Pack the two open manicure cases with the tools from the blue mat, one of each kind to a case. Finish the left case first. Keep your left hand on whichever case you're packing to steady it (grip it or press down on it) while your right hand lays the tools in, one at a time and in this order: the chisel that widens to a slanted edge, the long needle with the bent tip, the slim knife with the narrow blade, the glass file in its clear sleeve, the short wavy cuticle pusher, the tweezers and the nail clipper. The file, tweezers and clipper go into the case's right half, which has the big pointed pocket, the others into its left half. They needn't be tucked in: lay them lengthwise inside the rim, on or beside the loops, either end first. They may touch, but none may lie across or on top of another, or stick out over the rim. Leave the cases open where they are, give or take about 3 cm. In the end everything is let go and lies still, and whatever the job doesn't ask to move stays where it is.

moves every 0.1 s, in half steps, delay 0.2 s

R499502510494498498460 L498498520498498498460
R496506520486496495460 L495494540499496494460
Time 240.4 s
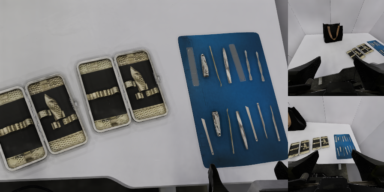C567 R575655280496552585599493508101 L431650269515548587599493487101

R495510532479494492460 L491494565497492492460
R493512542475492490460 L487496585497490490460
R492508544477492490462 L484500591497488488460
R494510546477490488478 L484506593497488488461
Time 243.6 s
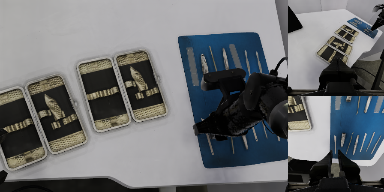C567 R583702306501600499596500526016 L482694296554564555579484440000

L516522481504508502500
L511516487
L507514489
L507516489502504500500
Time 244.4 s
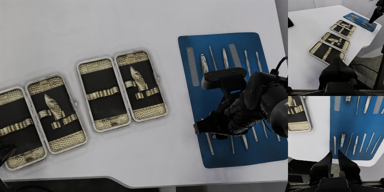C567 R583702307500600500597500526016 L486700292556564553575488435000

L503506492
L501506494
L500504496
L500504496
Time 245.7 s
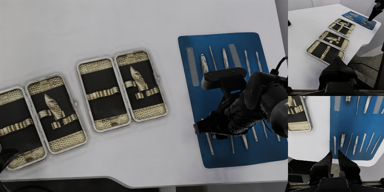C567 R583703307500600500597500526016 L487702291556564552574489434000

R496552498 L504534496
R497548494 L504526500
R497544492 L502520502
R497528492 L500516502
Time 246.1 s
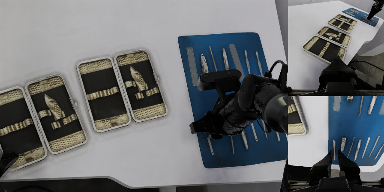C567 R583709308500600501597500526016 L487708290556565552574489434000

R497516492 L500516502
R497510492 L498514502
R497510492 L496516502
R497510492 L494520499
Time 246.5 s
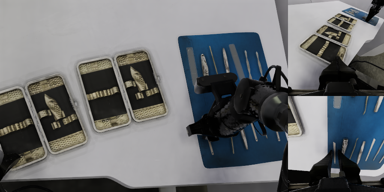C567 R583712308500600501597500526016 L488710290557563553574489433000

R497508492 L492522497496500506500
R497510492 L490522497496500506500
R497510492 L490522497493500507500
R497510492498500500484 L490522495493500507500
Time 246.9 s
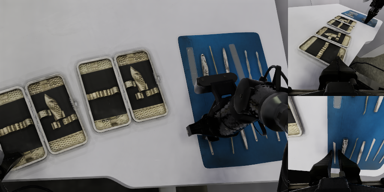C567 R583712308500600501597500526016 L488710291559561554573489433000

R499510492498500500484 L488522495493500507500
R502510494500502500495 L488522495493498507500
R505510492 L488522495493498507500
R505496492 L489520493493500507500
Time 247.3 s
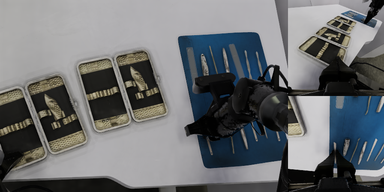C567 R582712308499600500597501526004 L489710291559560554573489433000

R502482494 L490518495493500507500
R495468492 L490518495493500507500
R487456493 L491518493493500507500
R460454493498498500496 L491518493493500507500
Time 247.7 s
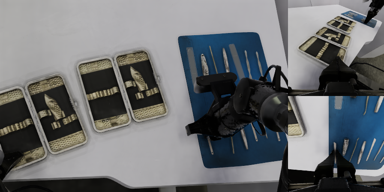C567 R582711309499600501597500525004 L489710291559560554573489433000

R438454493498496500496 L491518493493500507500
R420468491 L491518493493500507500
R414480491498496500496 L491518493493500507500
R414488493 L491518493493498507500
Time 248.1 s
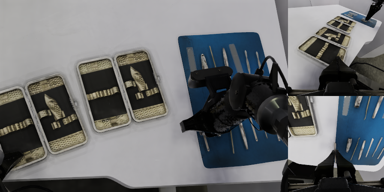C567 R576705308499600502596500527004 L489710291559560554573488432000

R416492493498496498496 L491518493493498507500
R414494495 L491518493493500507500
R416496493498496498496 L490518495493500507500
R416498491 L490518495493500507500
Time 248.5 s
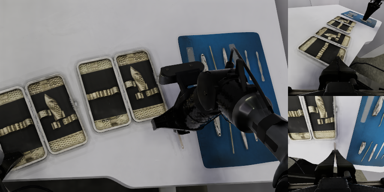C567 R561703308499600502596501529004 L489710291559560554573488432000

R416498491498496498496 L491518493493498507500
R418500491 L491518493493498507500
R418500491498496498496 L490518495493498507500
R418500491 L490518495493498507500
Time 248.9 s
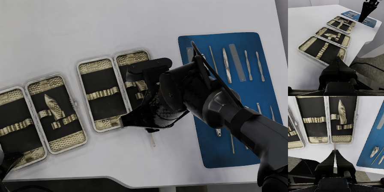C567 R546703308498600502595501531004 L489710291559560554573488432000

R420498491498496496496 L490518495493498507500
R418498491498496496496 L490518495493498507500
R418498491498496496496 L490518495493498507500
R420498491498496496496 L490518495493498507500
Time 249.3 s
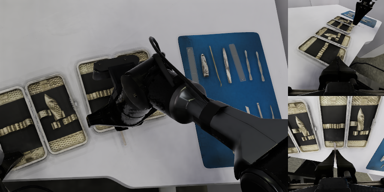C567 R532703308498600502594502533004 L489710291559560554573488432000

R420498491498496496496 L490518495493498507500
R420498493498494496496 L490518495493498507500
R422498491498494496496 L490518495493498507500
R420496491 L490518495493498507500
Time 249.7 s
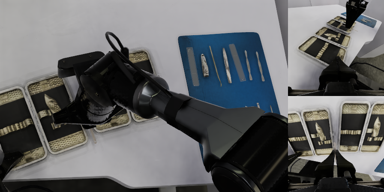C567 R517703308498600501593502536004 L489710291559560554573488432000

R420496491500496496496 L490518495493498507500
R420496491 L490518495493498507500
R420498491500496496496 L490518495493498507500
R422498491 L490518495493498507500
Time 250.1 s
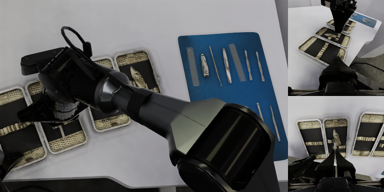C567 R503703308498600501592502538004 L489710291559560554573488432000

R430498492498496496496 L490518495493498507500
R453498492 L490518495493498507500
R462500493 L490518495493498507500
R467500491500498496496 L490518495493498507500
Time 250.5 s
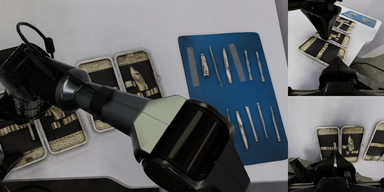C567 R489703308498600501592502540004 L489710291559560554573488432000

R469500491 L490518495493498507500
R473500490 L490518495493498507500
R481498492 L490518495493498507500
R487498493500498496496 L490518495493498507500
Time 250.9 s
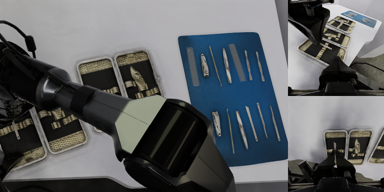C567 R483704307498600501591502541004 L489710291559560554573488432000

R488500495 L490518495493498507500
R488502495 L490518495493498507500
R489502493 L490518495493498507500
R491502493 L490518495493498507500
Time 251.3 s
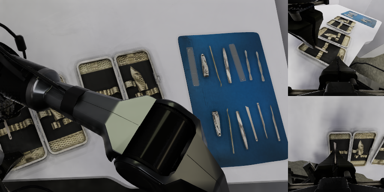C567 R480704307498600501591502541004 L489710291559560554573488432000

R495500494 L490518495493498507500
R499498494 L490518495493498507500
R502496494 L490518495493498507500
R502496494 L490518495493498507500
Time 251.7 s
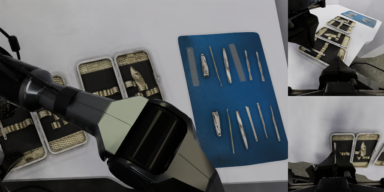C567 R478705307498600501591501542004 L489710291559560554573488432000

R502496494 L490518495493498507500
R502496496 L490518495493498507500
R502498498 L490518495493498507500
L490518495493498507500
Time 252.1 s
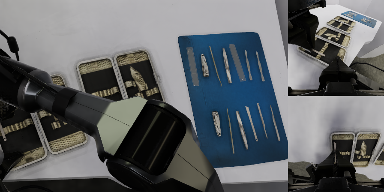C567 R478705306499600501591501542004 L489710291559560554573488432000

L490518495493498507500
L490518495493498507500
L490518495493498507500
L490518495493498507500
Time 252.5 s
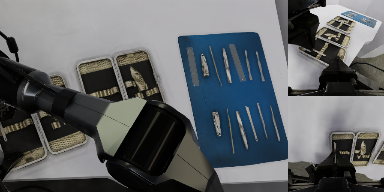C567 R478705306500600501591500542004 L489710291559560554573488432000

L490518495493498507500
R500516500498498500496 L490518495493498507500
R500532502 L490518495493498507500
R500534502 L490518495493498507500
R500530500 L490518495493498507500
R502520500 L490518495493498507500
R502512500 L490518495493498507500
R502510500 L490518495493498507500
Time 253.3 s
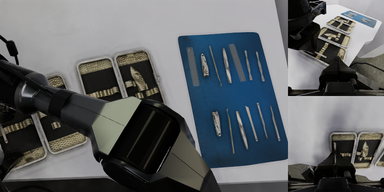C567 R478708306501600501591499542004 L489710291559560554573488432000

R502510500 L490518495493498507500
R502510502498500502514 L490518495493498507500
R502508500498500502507 L490518495493498507500
R500506500 L490518495493498507500
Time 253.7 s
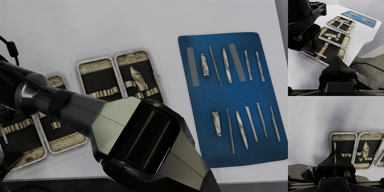C567 R478709306500600501591499542006 L489710291559560554573488432000

L490518495493498507500
R500492500 L490518495493498507500
R500482500 L490518495493498507500
R508472501 L490518495493498507500
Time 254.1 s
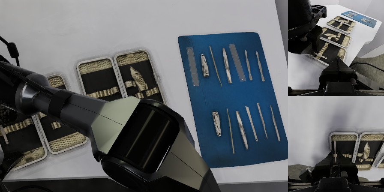C567 R478710306500600500590500543011 L489710291559560554573488432000

R512460501 L490518495493498507500
R540456503500504500500 L490518495493498507500
R566460502500506498500 L490518495493498507500
R580466503498508498500 L490518495493498507500
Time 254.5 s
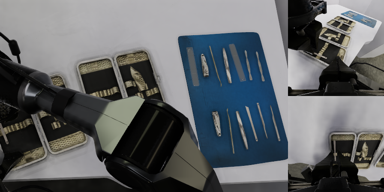C567 R479707306499600500591501543011 L489710291559560554573488432000

R582478505500508500500 L490518495493498507500
R582486507502508502500 L490518495493498507500
R580492507502506502500 L490518495493498507500
R582492507502506502500 L490518495493498507500
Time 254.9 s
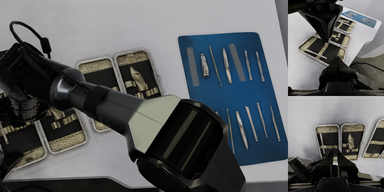C567 R492703306501600499592499539011 L489710291559560554573488432000

R582492507502506502500 L490518495493498507500
R582492507502508502500 L490518495493498507500
R582494507504508502500 L490518495493498507500
R584494507504506502500 L490518495493498507500
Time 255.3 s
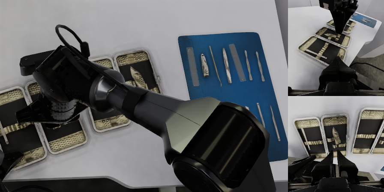C567 R507703307501600498594499535011 L489710291559560554573488432000

R582494507504506502500 L490518495493498507500
R584494509502506502500 L490518495493498507500
R584496509502506500500 L490518495493498507500
R584496507502506500500 L490518495493498507500
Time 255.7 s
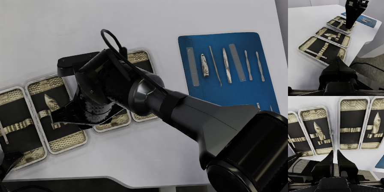C567 R521703307501600499595500530011 L489710291559560554573488432000

R584496507504506500500 L490518495493498507500
R586494507504506500500 L490518495493498507500
R584494507504504500500 L490518495493498507500
R586496507502504500500 L490518495493498507500
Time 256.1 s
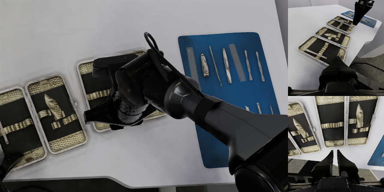C567 R535703308501600498597500525011 L489710291559560554573488432000

R588496507502504500500 L490518495493498507500
R586496507502504500500 L490518495493498507500
R586496507504504500500 L490518495493498507500
R586496507504506500500 L490518495493498507500
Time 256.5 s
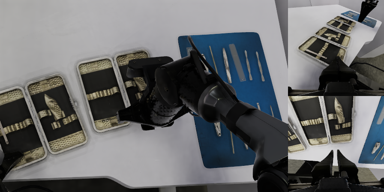C567 R549702308500600498598500521011 L489710291559560554573488432000

R586496505504506500500 L490518495493498507500
R586496505502506500500 L490518495493498507500
R586496505502504498500 L490518495493498507500
R584496505502504498500 L490518495493498507500
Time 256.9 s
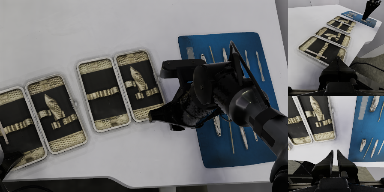C567 R564702309500600499599500517011 L489710291559560554573488432000

R586498505502504498500 L490518495493498507500
R586500505502504500500 L490518495493498507500
R578502505502504500500 L490518495493498507500
R556502507 L490518495493498507500
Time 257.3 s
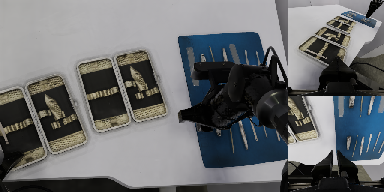C567 R578702309500600499599500513011 L489710291559560554573488432000

R545504510502502500500 L490518495493498507500
R541504511504504500500 L490518495493498507500
R539504511 L490518495493498507500
R533504511 L490518495493498507500
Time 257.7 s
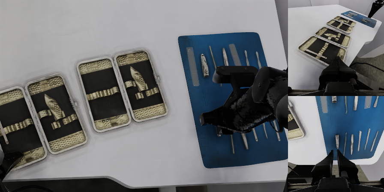C567 R588704309500600499599500511011 L489710291559560554573488432000

R527502510 L490518495493498507500
R519502510502502498500 L490518495493498507500
R515502509 L490518495493498507500
R515506509 L490518495493498507500
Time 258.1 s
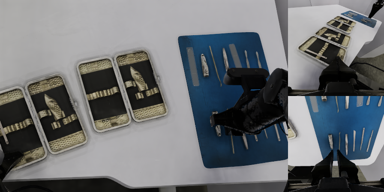C567 R592705309500600499599501510011 L489710291559560554573488432000

R517508509 L490518495493498507500
R517508511 L490518495493498507500
R513504511 L490518495493498507500
R509500509 L490518495493498507500
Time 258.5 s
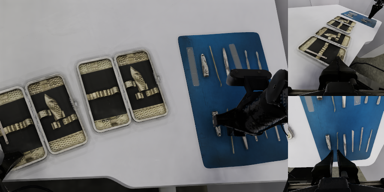C567 R594706309499600499600501509011 L489710291559560554573488432000

R505498508 L490518495493498507500
R505496508 L490518495493498507500
R505496508 L490518495493498507500
R503496508 L490518495493498507500
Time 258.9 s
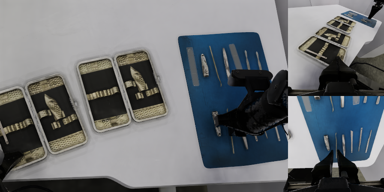C567 R595707309500600499600500509011 L489710291559560554573488432000

R503498506 L490518495493498507500
L490518495493498507500
L490518495493498507500
L490518495493498507500
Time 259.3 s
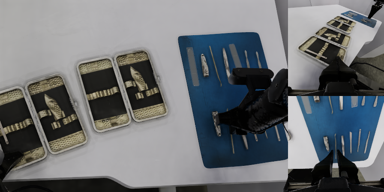C567 R595706310500600500600500509011 L489710291559560554573488432000

L490518495493498507500
L490518495493498507500
L490518495493498507500
R502516498 L490518495493498507500
R502532498 L490518495493498507500
R502540498 L490518495493498507500
R498542496 L490518495493498507500
R499530494 L490518495493498507500
